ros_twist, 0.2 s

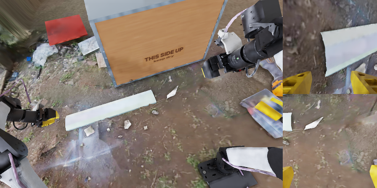R 276 -359 320, 49 -1 -87, -2 -100 0, 94. L 447 394 70, 8 -56 -82, -2 -83 56, 47. Camera 5 -17 708, 56 -9 -82, -29 -95 -9

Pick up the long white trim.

right_twist: {linear: {x: 0.000, y: 0.000, z: 0.000}, angular: {x: 0.00, y: 0.00, z: 0.00}}
right_gripper: {position: 0.094}
left_twist: {linear: {x: 0.001, y: -0.012, z: -0.032}, angular: {x: -0.02, y: 0.06, z: 0.00}}
left_gripper: {position: 0.047}
